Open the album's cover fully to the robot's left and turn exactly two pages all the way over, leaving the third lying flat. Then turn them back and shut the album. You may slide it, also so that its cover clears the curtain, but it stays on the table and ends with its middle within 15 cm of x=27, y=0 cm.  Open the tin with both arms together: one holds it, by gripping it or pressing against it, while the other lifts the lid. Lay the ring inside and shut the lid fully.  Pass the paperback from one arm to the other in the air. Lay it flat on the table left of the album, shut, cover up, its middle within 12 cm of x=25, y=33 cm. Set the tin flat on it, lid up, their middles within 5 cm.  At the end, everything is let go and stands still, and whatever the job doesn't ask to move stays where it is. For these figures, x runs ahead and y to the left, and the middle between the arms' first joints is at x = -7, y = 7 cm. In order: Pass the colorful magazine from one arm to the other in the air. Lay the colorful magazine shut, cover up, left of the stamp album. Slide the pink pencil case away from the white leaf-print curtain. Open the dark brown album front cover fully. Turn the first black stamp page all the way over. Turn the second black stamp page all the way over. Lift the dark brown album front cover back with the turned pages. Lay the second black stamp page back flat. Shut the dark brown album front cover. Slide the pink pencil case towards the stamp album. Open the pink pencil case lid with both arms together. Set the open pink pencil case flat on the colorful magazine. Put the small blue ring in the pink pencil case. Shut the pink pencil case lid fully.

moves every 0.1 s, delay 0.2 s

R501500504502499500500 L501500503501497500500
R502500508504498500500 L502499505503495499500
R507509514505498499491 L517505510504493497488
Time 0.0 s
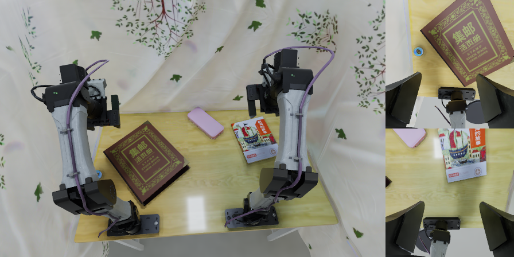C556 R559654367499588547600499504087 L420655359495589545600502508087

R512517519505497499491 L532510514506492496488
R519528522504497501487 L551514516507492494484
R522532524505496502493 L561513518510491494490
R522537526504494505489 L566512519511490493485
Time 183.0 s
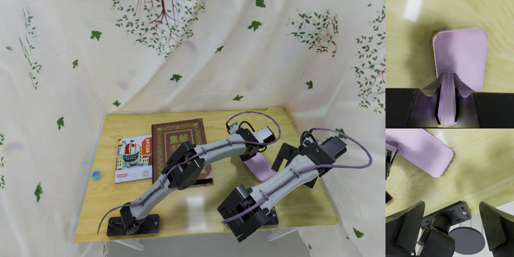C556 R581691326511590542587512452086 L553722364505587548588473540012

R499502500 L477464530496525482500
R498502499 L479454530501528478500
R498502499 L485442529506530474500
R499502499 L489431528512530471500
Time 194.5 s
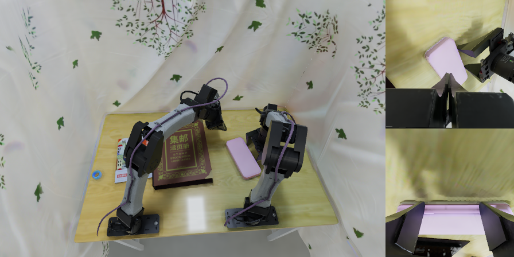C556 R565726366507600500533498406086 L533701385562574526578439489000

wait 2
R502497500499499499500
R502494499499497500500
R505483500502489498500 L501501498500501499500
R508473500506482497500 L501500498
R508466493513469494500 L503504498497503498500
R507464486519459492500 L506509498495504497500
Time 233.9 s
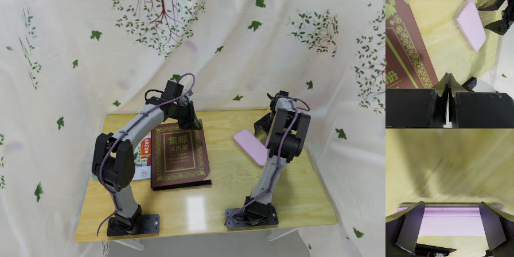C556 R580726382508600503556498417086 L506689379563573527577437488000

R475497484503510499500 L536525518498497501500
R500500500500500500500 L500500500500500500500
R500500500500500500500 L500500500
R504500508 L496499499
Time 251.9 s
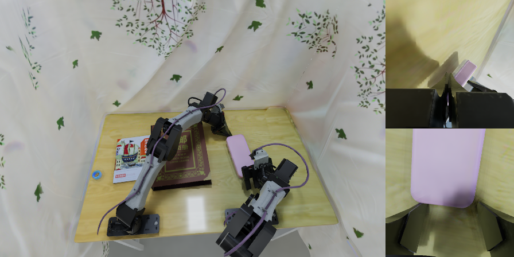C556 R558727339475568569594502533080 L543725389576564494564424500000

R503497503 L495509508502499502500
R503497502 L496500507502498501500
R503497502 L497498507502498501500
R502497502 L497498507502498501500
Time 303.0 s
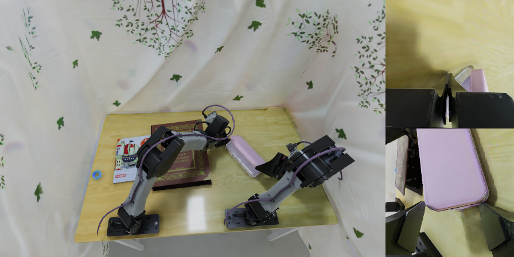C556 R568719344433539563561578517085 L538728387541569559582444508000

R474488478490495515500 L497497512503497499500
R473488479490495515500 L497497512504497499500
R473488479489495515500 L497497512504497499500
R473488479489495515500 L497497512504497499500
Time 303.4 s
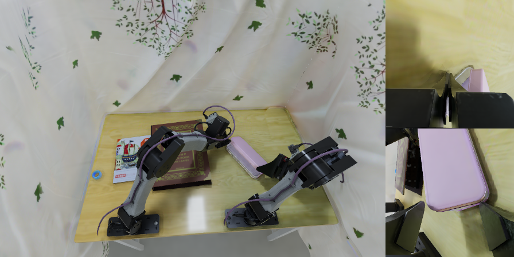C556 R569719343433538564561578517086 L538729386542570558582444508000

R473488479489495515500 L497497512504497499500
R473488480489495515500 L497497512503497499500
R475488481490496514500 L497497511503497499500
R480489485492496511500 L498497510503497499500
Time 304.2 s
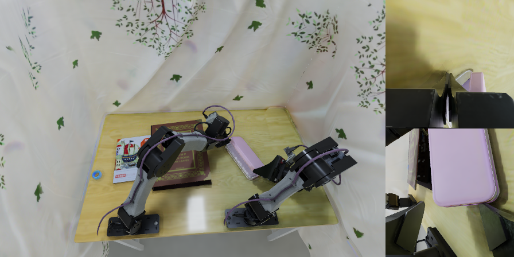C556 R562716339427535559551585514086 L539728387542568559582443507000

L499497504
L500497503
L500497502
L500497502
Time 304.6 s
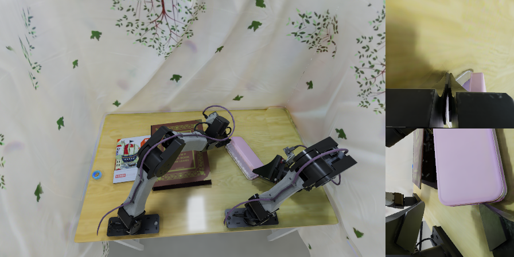C556 R561715338426534558549586512086 L539729387542568560582443507000

L500497502
L500497502
L500497502
L500497502
L500498502
L500498502
L500498502
L500498502
L499498501
L500496501500499501500
L500494500
L502491499
L503490497
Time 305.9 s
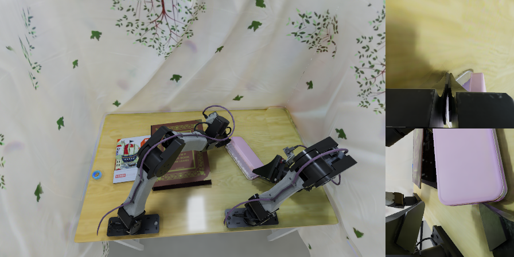C556 R561715338426534558549586512086 L539728387542568560582443507000

R500499499 L503490496
R499498497500499500500 L503490495
R501497493 L501492495499499501500
R503495490 L501493494
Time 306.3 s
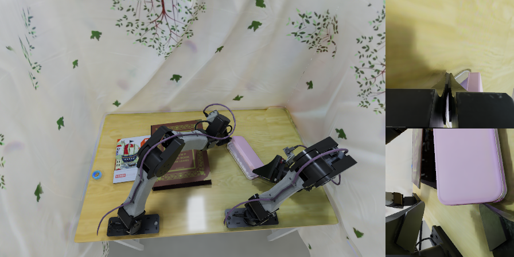C556 R562716338426534558549586512086 L540726389543567560581442507000

R505493487 L501494494
R507491485 L501494494
R508491487 L501494494
R508491490501500501500 L501494494
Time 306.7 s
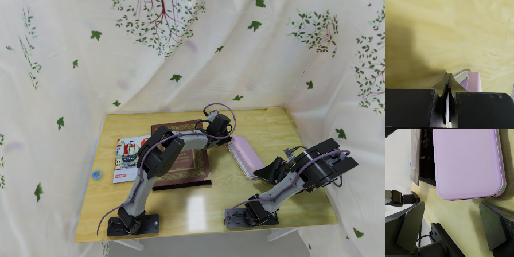C556 R562716336426535557550586512086 L540726389543567560581442508000

R505492493 L501493495
R502493495 L501492497
R501493497 L500491500
R501494498 L500490501
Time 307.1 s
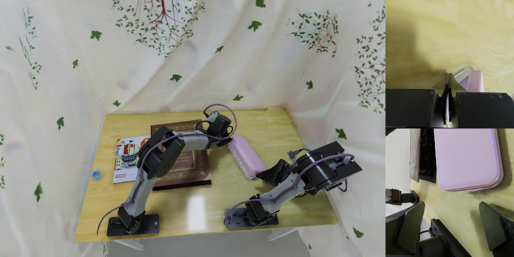C556 R564715333427536558551585512086 L540727387541569559582443509000

R501494498 L501491501
R501495498 L501493501
R500496499 L501496501
hold
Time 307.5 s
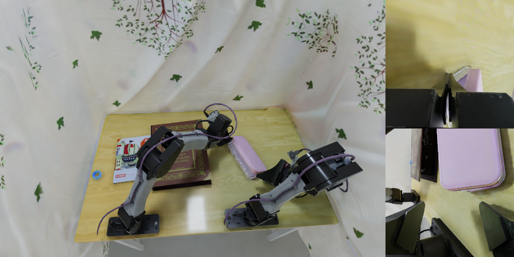C556 R564714333426535558551585513086 L540725387541569560582443509000

hold
hold
hold
hold
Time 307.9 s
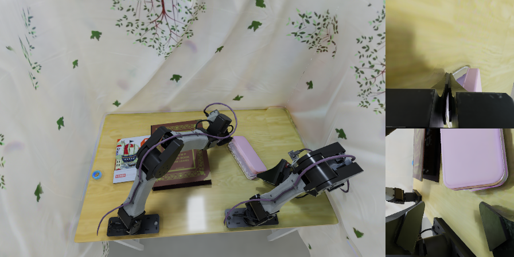C556 R564713333426534558550586513086 L540725387541568560582443508000

L500501500
hold
L502499500500500501500
L503498500
L507494500
L508495500
L508495500
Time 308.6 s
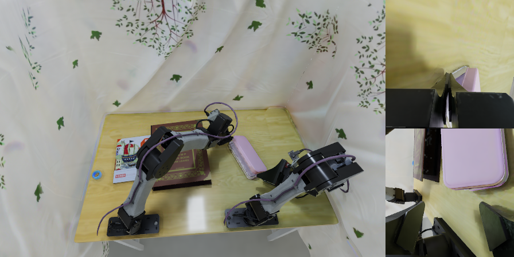C556 R564713333426534558549586513086 L541723388542568561582443508000

L508498501498500502500
L507501501497499503500
L507505501496499504500
L506511500496499505500
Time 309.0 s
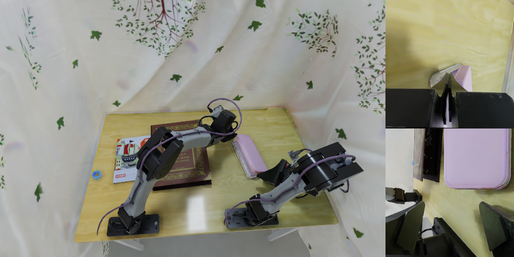C556 R564713333426534558549586513086 L545717389543565562580441506000

L506517500495500505500
L505525500494499506500
L506530501493499507500
L507533501493499507500
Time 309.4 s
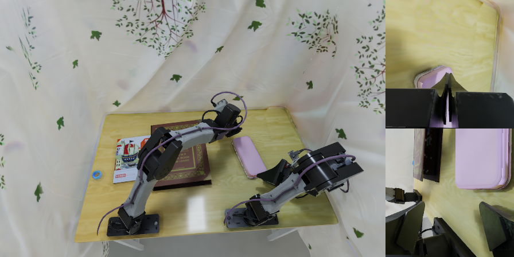C556 R564713333426534558549586513086 L550708391545563564579438505000

L507533501494500507500
L505533501494500506500
L504533501495500506500
L501534499495500506500
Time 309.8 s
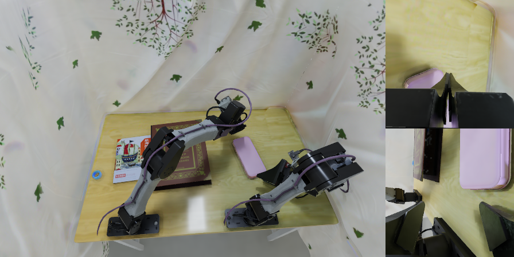C556 R564713333426534558549586513086 L554706393545563563579438505000

L499536498494500506500
L497537497494500506500
L497536497495499506500
L497536497495500506500
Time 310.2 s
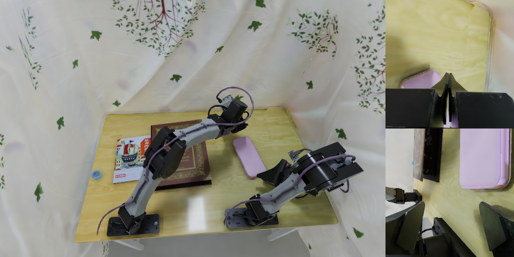C556 R564713333426534558549586513086 L555706393545563563579438505000

L497536497495500506500
L497532497495500505500
L497521498497500504500
L498507499
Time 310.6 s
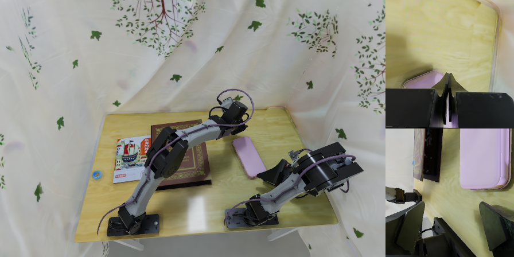C556 R564713333426534558549586513086 L555711393543566562580441506000

hold
L500497500
L500497500
L500497500
L500497500
L500497500
L500497500
L501497500
L500498500
L500498500
R502502500500500499500 L502498498499502499500
R503504501501500497500 L504498495498505498500
R506507503502500491500 L503499494495511496500
R509508504503499486500 L503501494492516494500
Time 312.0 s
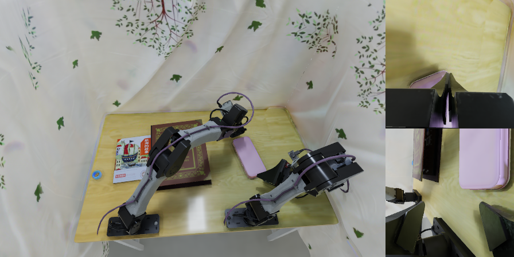C556 R565714333426534558550586513086 L554716392541568560582444508000

R512508505505499479495 L500502495489521493500
R513507506507499473495 L495503500487522492500
R512507506507498471495 L494506501486524492500
R510508506506498471500 L495513498485525492500
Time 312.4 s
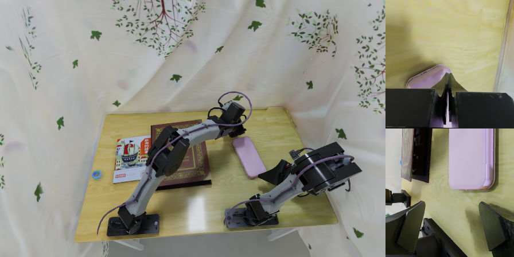C556 R568716334431542559561578516083 L555715391551569551580440502000

R509510505506498471500 L496522489483527493500
R508511505507499470500 L496525484481528494500
R506512503508500470500 L496523483481528493500
R504512503508501470500 L495520484481528492500
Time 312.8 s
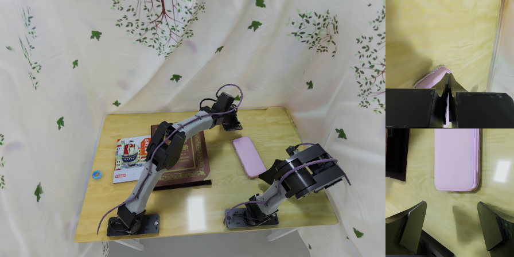C556 R570718335444556561580556522080 L554715395565569533574433495000

R502511502509501470500 L495520486483525492500
R501511503509501469500 L496522488484523492500
R502509503509501472500 L496525488487518494500
R503508504508502475500 L496526488489514496500
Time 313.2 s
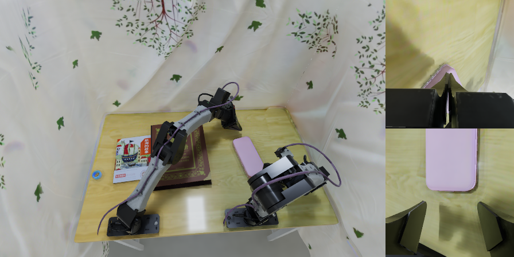C556 R568721335461565565592529526080 L555719396574566511567427488000

R506506506507502482500 L493521485490510498500
R507505507505502487500 L494513487492507498500
R507505509504502491500 L493508488493505499500
R507505510504501493500 L493507491494504498500
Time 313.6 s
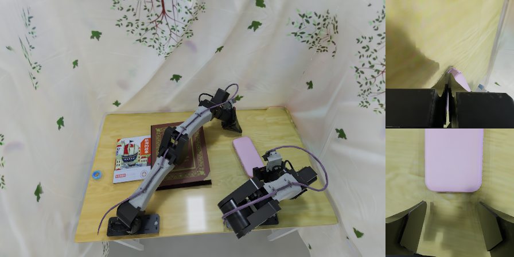C556 R566723334475568568596508527080 L556724395577564500563424485000

R506504509504501494500 L493507491494504499500
R506503509503501495500 L494506492494504498500
R505502508503501495500 L495500495496503498500
R506501507503501495500 L496501497497502498500
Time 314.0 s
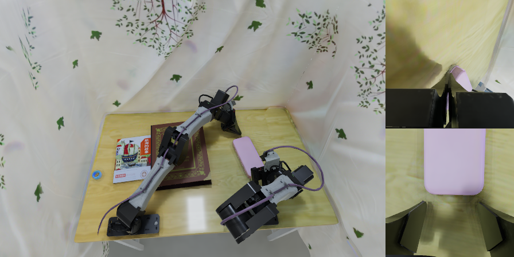C556 R565725335476569569596507527080 L555726394576564497563424486000

R507500505503501495500 L498502498
R507500505504501495500 L500503498
R507500505504500495500 L501504498
R507499505504500495500 L500504498
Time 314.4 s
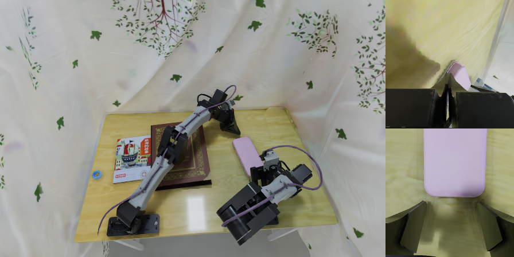C556 R565725336476569568596507527080 L554725393578562494561422487000

R506499505503500495500 L500504499
R505498504503500496500 L500505499
R503499502 L500504499
L500504499
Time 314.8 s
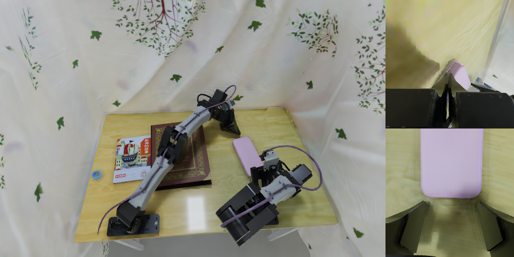C556 R566725337478568570596503527080 L554725393578562493561422487000

L500504499
L501504499
L501502500
hold
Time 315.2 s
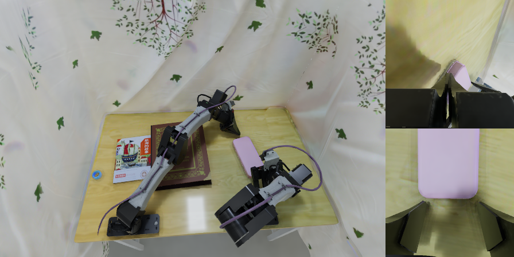C556 R567725337480568571596501527080 L553725393578562493561422488000

hold
hold
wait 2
L501499502
L501498502
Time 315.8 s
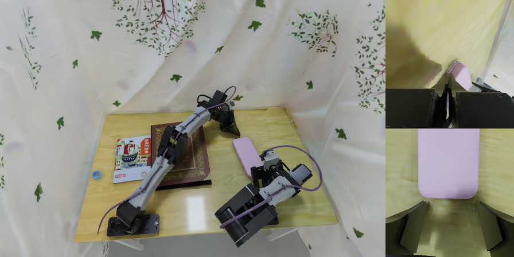C556 R567725337480568571596501527080 L553726393578563492562422488000

L501498502
L501496502
L501495502
L501495502
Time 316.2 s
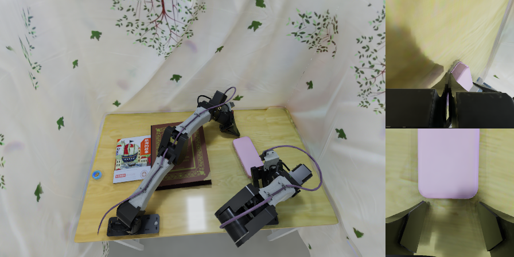C556 R567725337480568571596501527080 L553727392577563492562422488000

L501495503
R500500500 L502494504503500499500
R499500501 L502496502
R499500501499501500500 L501503499
R498500502 L500507497
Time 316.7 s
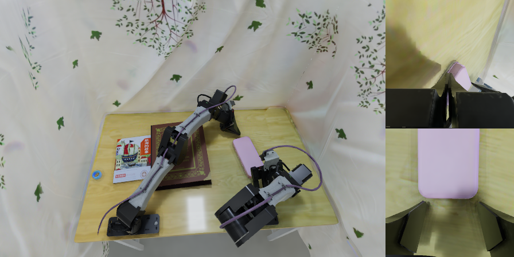C556 R567725337480568571596501527080 L554725393578562493561422487000

R498500502 L500508495
R499499503 L500505494
R501499503 L502494495
R502499503501501499500 L502495494502499501500
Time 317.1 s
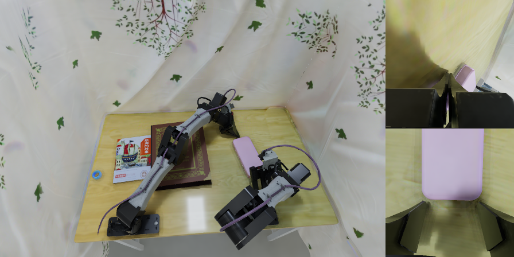C556 R565725337478568570596502527080 L553730392578562492561422488000

R503499502 L501497493
R503499502 L501497493
R503499503 L501497493
R503499503 L501497493499500503500
